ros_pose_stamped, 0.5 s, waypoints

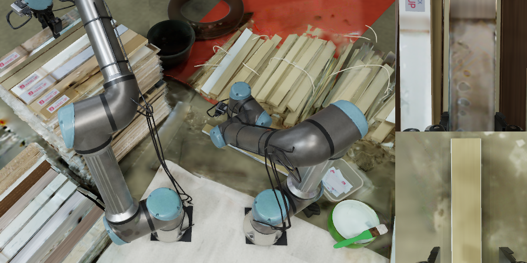R 380 -72 59, 0 1 -100, 86 -50 -1, 68. L 507 595 521, 7 10 -99, 60 79 12, 51. Camera -472 22 1418, 54 4 -84, 4 -100 -2
right_pose: {position: {x: 0.3801, y: -0.0716, z: 0.0590}, orientation: {x: -0.867, y: -0.499, z: -0.001, w: 0.004}}
right_gripper: {position: 0.0684}
left_pose: {position: {x: 0.5066, y: 0.5948, z: 0.5212}, orientation: {x: 0.316, y: 0.947, z: 0.059, w: 0.018}}
left_gripper: {position: 0.0514}

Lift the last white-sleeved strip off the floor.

right_pose: {position: {x: 0.3667, y: -0.0913, z: 0.0296}, orientation: {x: -0.866, y: -0.500, z: 0.002, w: 0.003}}
right_gripper: {position: 0.0686}
left_pose: {position: {x: 0.5075, y: 0.5952, z: 0.4869}, orientation: {x: 0.317, y: 0.948, z: 0.012, w: 0.002}}
left_gripper: {position: 0.0117}
